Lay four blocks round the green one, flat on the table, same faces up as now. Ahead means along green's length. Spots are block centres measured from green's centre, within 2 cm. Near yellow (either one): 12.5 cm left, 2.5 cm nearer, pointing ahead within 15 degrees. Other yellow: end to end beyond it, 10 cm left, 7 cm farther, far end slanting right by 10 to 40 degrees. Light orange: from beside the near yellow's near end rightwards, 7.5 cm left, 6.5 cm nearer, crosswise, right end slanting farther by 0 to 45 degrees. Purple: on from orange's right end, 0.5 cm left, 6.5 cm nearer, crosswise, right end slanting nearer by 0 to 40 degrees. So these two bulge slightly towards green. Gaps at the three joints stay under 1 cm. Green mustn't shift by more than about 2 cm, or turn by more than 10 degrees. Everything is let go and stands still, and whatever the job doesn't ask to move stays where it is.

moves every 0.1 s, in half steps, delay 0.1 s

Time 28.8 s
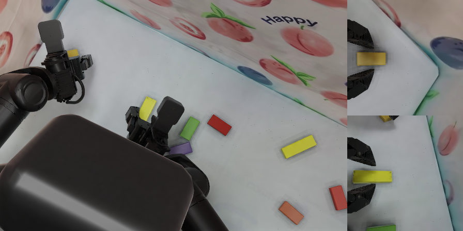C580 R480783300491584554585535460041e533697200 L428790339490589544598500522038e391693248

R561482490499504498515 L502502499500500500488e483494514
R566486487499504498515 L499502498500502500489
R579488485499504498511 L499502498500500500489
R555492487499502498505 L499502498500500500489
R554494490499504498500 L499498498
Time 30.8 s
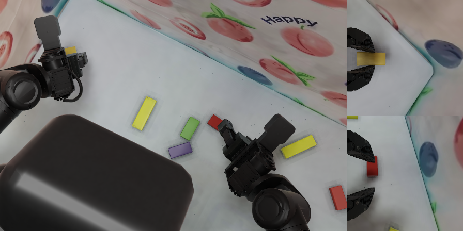C580 R540777287504588547576528441055e561683183 L428783338490589544598500522029e385691249

R555504487496510498500
R563504485493512500500
R570504485495514499500
R572502489494516497500
R572504484492518498500
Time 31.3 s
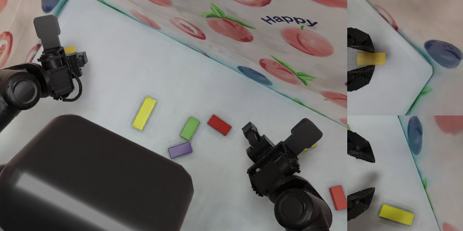C580 R555778284509590542570524433055e565680182 L428783339490589545598500522029e385690250

R569504488490520499500
R566504490490520499500e495506507
R553502495493520500500e492510507
R543504494494520501500
R533506493492518502500
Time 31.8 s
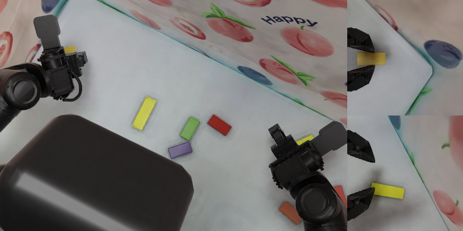C580 R570780280516594532557518420055e565680183 L428783339490589545598500522029e385690250

R536502498494516501500
R529502502497514502500
R525502499497512502500
R514500501498508501500
R514500504497506499500
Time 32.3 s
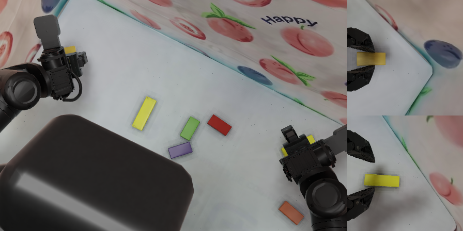C580 R577781278518595525547514413055e565681186 L428783339490589545598500522029e385690250

R514502501498506501500
R511500503500506500500
R510500501500506500500
R509502499498504501500
R513504499
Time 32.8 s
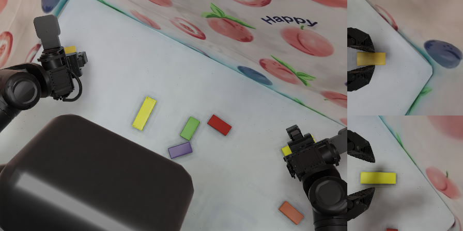C580 R580781278519596522543512411055e565681187 L428783339490589545598500522029e385690250

R513502502500502500500
R506500503
R502498503
R500498504
R500498504
hold
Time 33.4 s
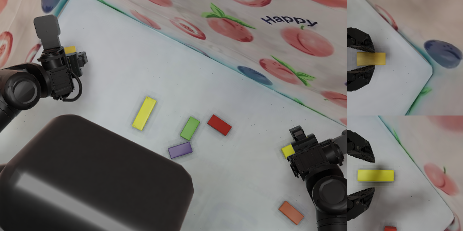C580 R582782278519596521542512410055e565681187 L428783339490589545598500522029e385690250

hold
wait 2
L514492488500506500490
L529484474500510500490
L538484466498522501490
L541486463498532501490
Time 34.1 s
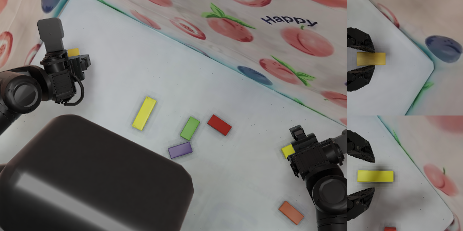C580 R582782278519596522542512410055e565681187 L432781336492589545599500517029e384689249

L539488464500538500490
L540490461500540500490
L538494462500540500490
L540494461500540500490
L540494461500540500490
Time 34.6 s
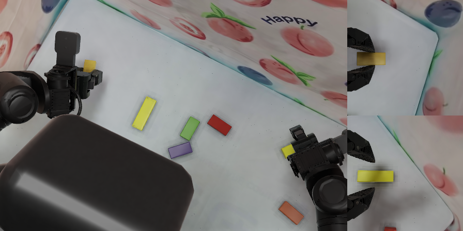C580 R582782278519596522542512410055e565681187 L442778327508589545599500483029e376685252

L542494460500540500490
L540496461498540501490
L541498463500540500490
L541496467502538499490e493494525
L543498462500540500490
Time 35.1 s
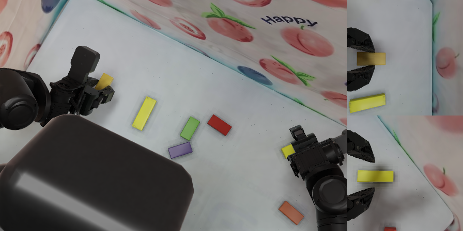C580 R582782278519596522542512410055e565681187 L452777317523589539587500450029e371681259

L544498463500540500490
L543498466501540502490
L542500464500538500490
L545498465500538500490
L542500464500540500490
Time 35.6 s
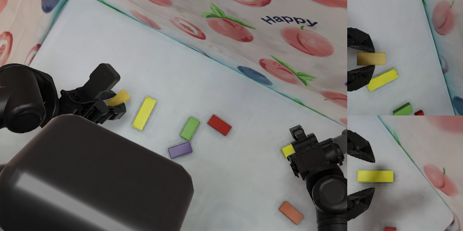C580 R582782278519596522542512410055e565681187 L463777307535589529564500423029e371680267

L545500465502540499490
L541504467502540499490
L544504463500540500490
L539506468501540502490
L539508468500538500490
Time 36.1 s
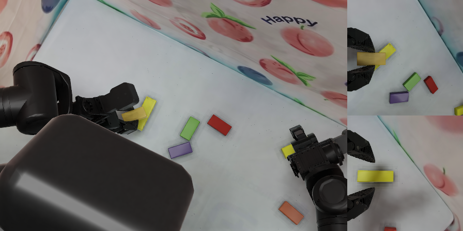C580 R582782278519596522542512410055e565681187 L473778297543589515533500406029e375680276

L539510471500538500490
L538514469503540501490
L535514473503540501490
L532514472500538500490
L526516485500532500490
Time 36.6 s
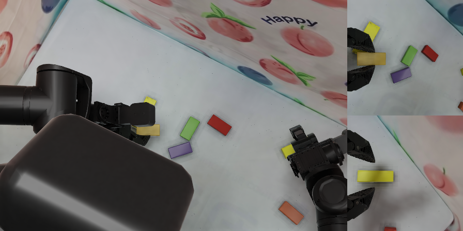C580 R582782278519596522542512410055e565681187 L482781288545589499498500400029e382682285

L523518487500526500490
L515520494502516499490
L510520497502506499490
L503514501
L503512501
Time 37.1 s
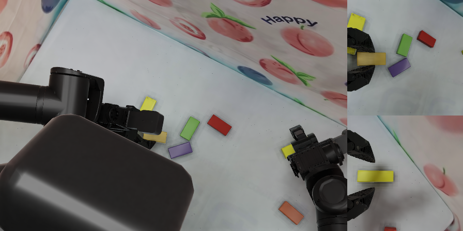C580 R582782278519596522542512410055e565681187 L486785285545589492483500401029e387683289

L504514502
L500512500
L500510500
L503512501
L502514499
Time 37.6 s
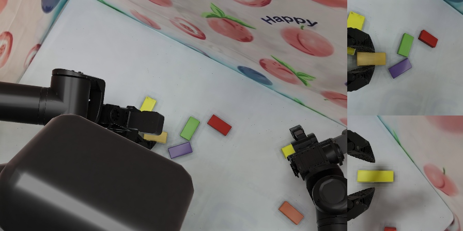C580 R582782278519596522542512410055e565681187 L486788285545589493483501401029e387683289

L502512499
L500508500
L500504500
hold
hold
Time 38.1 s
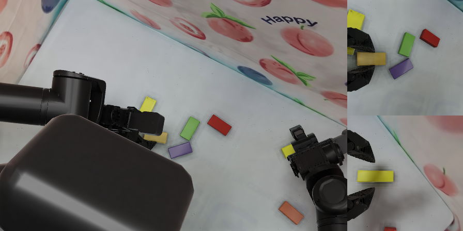C580 R582782278519596522542512410055e565682188 L486790285545589493483501401029e388684288

R501518502 L502502499500502500514
R502534503 L502500499500502500511
R498538501 L501500502500500500509
R497532499 L501498502
R497524499 L501480502
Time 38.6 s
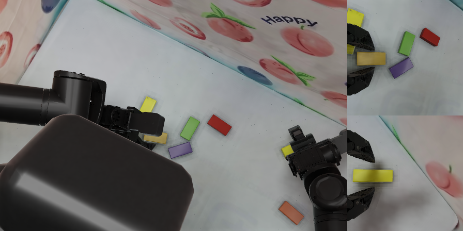C580 R582787279519596522542512410055e563683190 L486790285545589492482500402038e388684288

R499518498 L501462502
R498510501498500501464 L499454503501494497500
R500504500498500501464 L493456504500486496500
R498500501500500500472 L480464493499476494515
R499502498500500500488 L471468489499468491515
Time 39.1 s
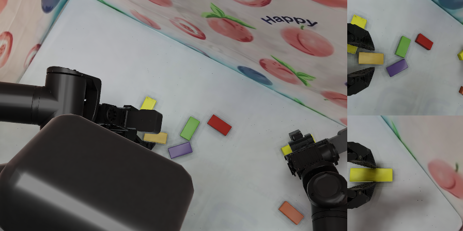C580 R583790279518596522541512410030e563684192 L485781285547588496490501401040e384681287

R498498497500500500490 L464474481499464491511
R498492497499498498490 L461476481499464491500
R498494497499500498490 L474486483497480495500
R502484496 L473486485498480497500
R502476496 L473476493502470492500
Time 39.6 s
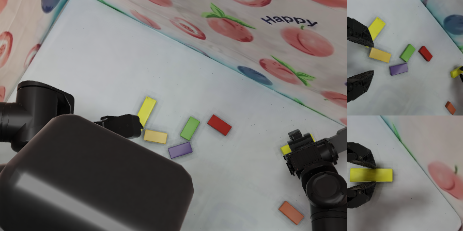C580 R582789279519596522541512410030e563684191 L479775282553584509516500401052e372677277

R503468498 L463476480500476493500
R502468496 L459478477498484497500
R502482496 L478486490499492498500e479484480
R504494495 L493496495e492496486
R501500495
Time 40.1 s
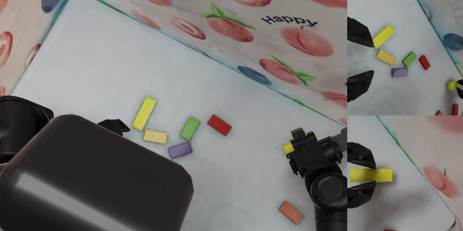C580 R582783279519596522541512410030e564682189 L472770280554582518531500405052e365672272

R502500496
hold
R502500496
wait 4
R480492509
R460484518501498502490
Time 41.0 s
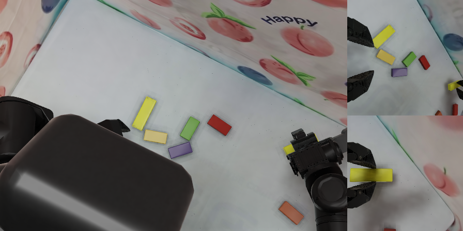C580 R582783279519596521541512410030e564682189 L473770280555582518531500405052e365673271

R437482531
R430486531504496502490
R430490531504496502490
R431492528501496502490
R428492532504494502490
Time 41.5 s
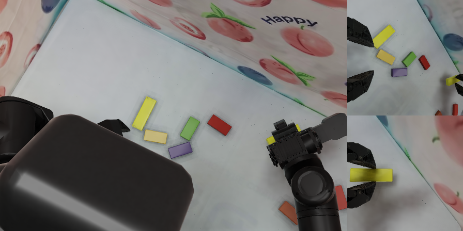C580 R569779284518596522543513411030e560685190 L473770280555582518531500405052e365673271

R425490538505494504490
R449494527e471518514
R446494531504496502490e467520514
R438494533505496501490
R423496535505494504490
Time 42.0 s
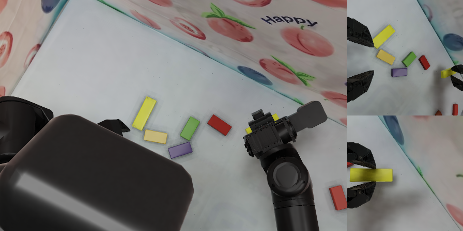C580 R555777291516595525546516413030e553690193 L473770280555582518531500405052e365673271

R442498524502494503490
R447498528504494502490
R442498531505494501490
R423498535506492503490
R444498527504494502490
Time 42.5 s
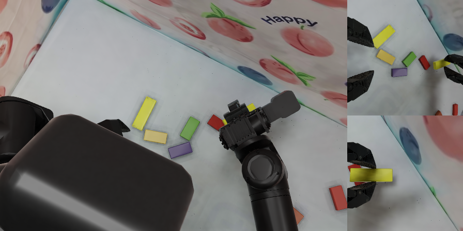C580 R540777298513595529550519416030e547693197 L473770280555582518531500405052e365673271

R447500528504494502490
R443500533505494501490
R424500537506492506490
R446500526505494504490
R450500529504492502490
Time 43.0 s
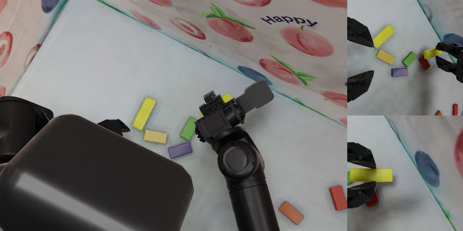C580 R526777304509594533554523419030e541695202 L473770280555582518531500405052e365673271

R440504532506490503490
R436502532507490505490
R438504529505492504490
R437506534506490503490
R434506533507490505490e492498534
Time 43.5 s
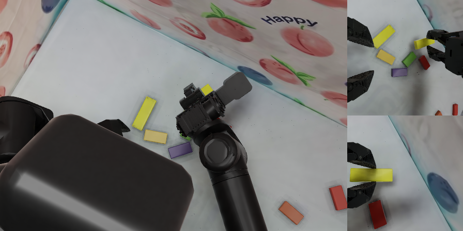C580 R512779310504593537559528424030e537696207 L473770280555582518531500405052e365673271

R443508528506490506490e498496533
R455510526504490502490
R461510525504494502490
R461512520504494502490
R468514516
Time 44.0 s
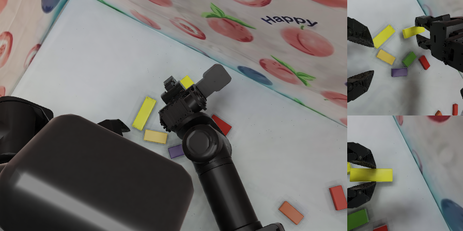C580 R500782316498591541563533430030e534696214 L473770280555582518531500405052e365673271

R479516512e505494525
R485516511e511494524
R498510508
R503510505
R498512504
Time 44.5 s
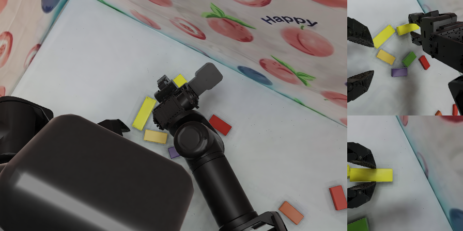C580 R497786318497591541564533430030e533695218 L473770280555582518531500405052e365673271

R497510502
R496508505e511496512
R497508506e512494514
R503510505
R504510502
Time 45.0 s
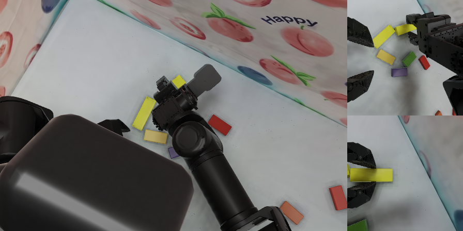C580 R496788318497591541564533430030e534695220 L473770280555582518531500405052e365673271

R499506503
hold
hold
hold
hold
R499502498501498502514
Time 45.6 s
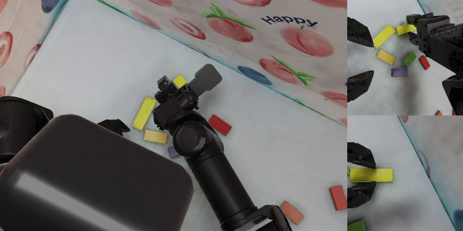C580 R497789318497591541564534430030e534694221 L473770280555582518531500405052e365673271

R499502498501498502512
R502502499500500500510
hold
R498480501
R498462501e527494498
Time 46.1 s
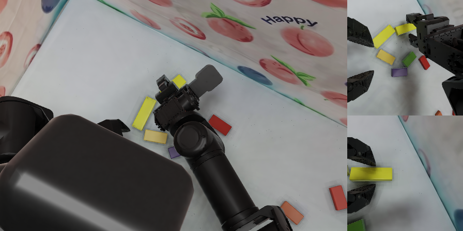C580 R497789318497591541564534431041e535694220 L473770280555582518531500405052e365673271

R524460489e548492484 L517494497
R557466479 L536490495
R557480479 L539486496
R556486477501500497539 L539496496500500500500
R558488469500500500539 L543506494
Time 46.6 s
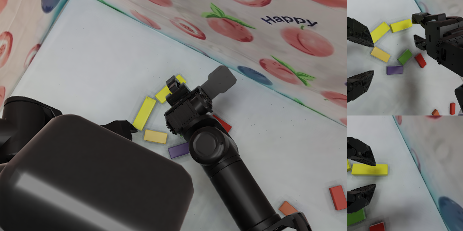C580 R504781315496591542564534431045e545693215 L478769279554582518531500405052e368677270

R574490464500500500531 L552506493499500503500
R552494477500500500514 L532506495
R549492477 L530506499
R554486474 L526514497
R573486467 L532514495499500503500
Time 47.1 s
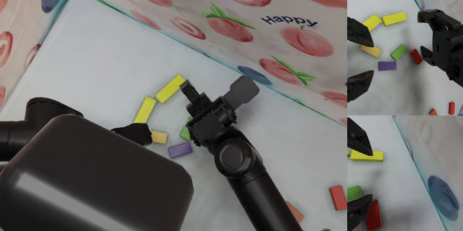C580 R516779308496591542564534431081e554690208 L487770277553583517531500405052e376684268

R552492477 L521510497
R545480479e521488467 L521510500499500503500
R548466475e526482462 L520514498
R565460472 L526514497500500504500
R545476479 L515510498
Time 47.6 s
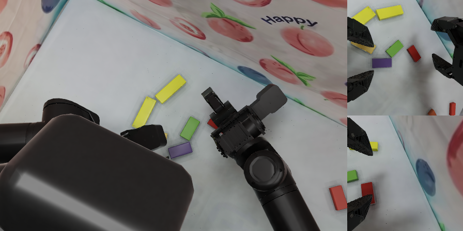C580 R529773302495591542564535431081e562685200 L493773277551585517531500405052e383689267

R542472481 L517510497499500503500
R540466477 L513514499499500505500
R551464480 L517512497
R531480487 L512506500
R524484489 L506510499499500503500
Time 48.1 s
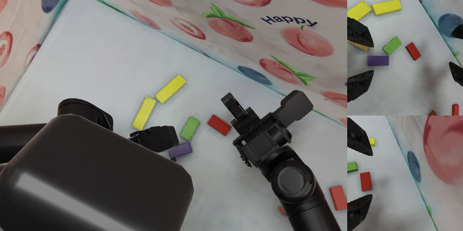C580 R540766297496591542564534431081e570679194 L497776276548586516531500405052e389692266

R518482487 L507512500499500505500
R525480491 L511510498
R518486492 L510506501
R510494497 L507510500500500504500
L509512499
